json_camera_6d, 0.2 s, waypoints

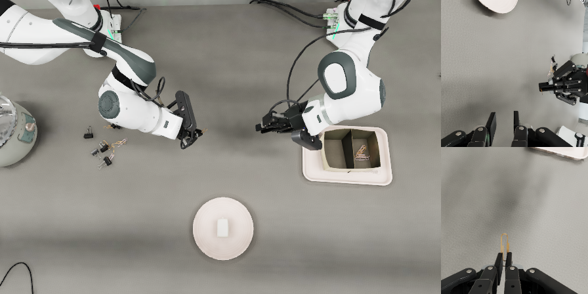R -77 -47 989, 55 15 82, 28 89 -35, 9. L 131 -59 927, -73 21 65, -68 -25 -69, 26. Camera 1035, -4 -34 -94
{"right": {"position": [-0.077, -0.047, 0.989], "rotation": [0.789, -0.420, -0.448, 0.277, 0.895, -0.351], "gripper": 0.009}, "left": {"position": [0.131, -0.059, 0.927], "rotation": [-0.021, 0.945, -0.325, -0.679, -0.252, -0.690], "gripper": 0.026}}

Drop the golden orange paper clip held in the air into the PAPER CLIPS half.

{"right": {"position": [-0.034, -0.043, 0.980], "rotation": [0.806, -0.300, -0.511, 0.135, 0.933, -0.334], "gripper": 0.000}, "left": {"position": [0.089, -0.056, 0.932], "rotation": [-0.003, 0.940, -0.342, -0.620, -0.270, -0.737], "gripper": 0.026}}
